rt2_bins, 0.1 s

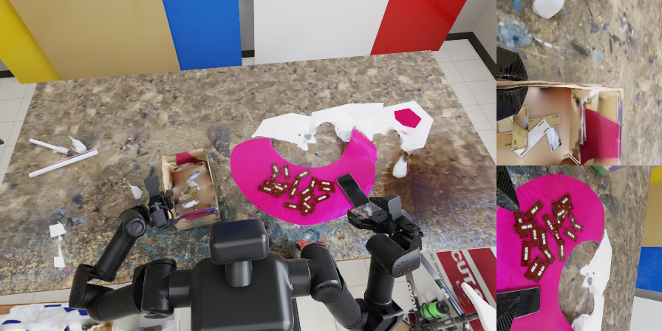R 268 -446 259, 75 31 -59, 38 -92 1, 95. L 458 309 110, 69 9 -72, 16 -99 3, 3. Camera -141 -31 1329, 50 -2 -87, -9 -100 -2

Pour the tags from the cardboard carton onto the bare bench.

0 128 128 128 128 128 128 0 128 128 128 128 127 128 255
